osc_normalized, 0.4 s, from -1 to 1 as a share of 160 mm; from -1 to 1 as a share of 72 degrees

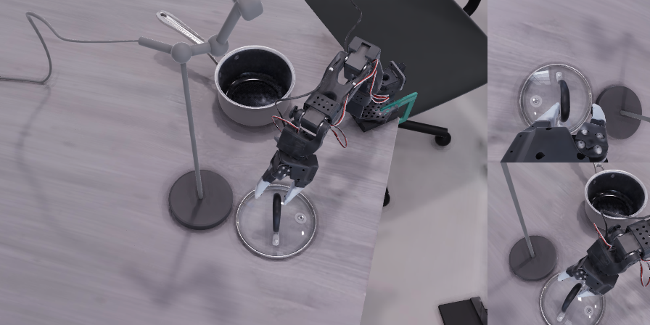R 265 140 85, 40 22 -89, 83 -50 25, 41. Camera 529 541 990, -23 -46 -86, -90 44 0

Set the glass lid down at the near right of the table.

[-0.003, 0.008, -0.013, 0.001, 0.004, -0.004, 0.31]
